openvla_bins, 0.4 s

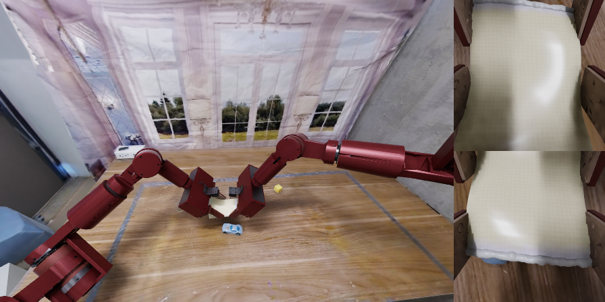R 24 192 538, -45 70 56, 5 -60 80, 60. L -23 193 541, 68 62 39, -8 60 -80, 62. Base. Camera 569, 3 -80 -60

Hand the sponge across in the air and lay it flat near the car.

128 129 128 128 128 128 164 128 128 128 128 128 128 151 128 128 128
